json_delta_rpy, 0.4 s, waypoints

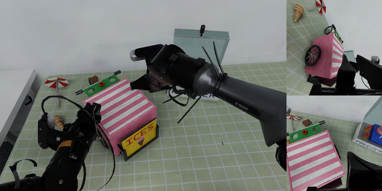R 427 -3 183, 54 15 -83, 25 -97 -1, 0. L 309 157 210, 95 -9 -32, 27 -36 89, 32. Camera 17 9 606, 66 3 -75, 0 -100 -5

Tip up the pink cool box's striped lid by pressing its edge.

{"right": {"position": {"x": -11.5, "y": 26.2, "z": -7.1}, "rotation": {"roll": 0.1, "pitch": -1.8, "yaw": 1.1}}, "left": {"position": {"x": -0.5, "y": 0.0, "z": 0.6}, "rotation": {"roll": -0.1, "pitch": -0.2, "yaw": 0.0}}}
